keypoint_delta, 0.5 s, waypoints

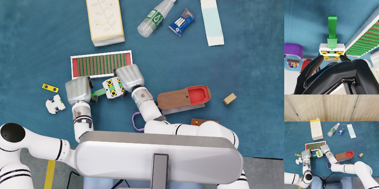R -87 1071 239, -60 77 -23, -35 1 94, 73, tips -28 89 128, -40 147 140, -43 79 92, -54 79 74, -68 84 61. L -181 1025 206, 61 76 21, -35 2 94, 30, tips 31 94 119, 53 121 135, 49 78 87, 63 78 74, 72 83 55. Camera 1117, 0 98 19, 100 0 0

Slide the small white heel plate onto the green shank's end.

R500500500493501520508500480t500499501i500500500 L434523477500478548531479491t503493506i500510502r500500500
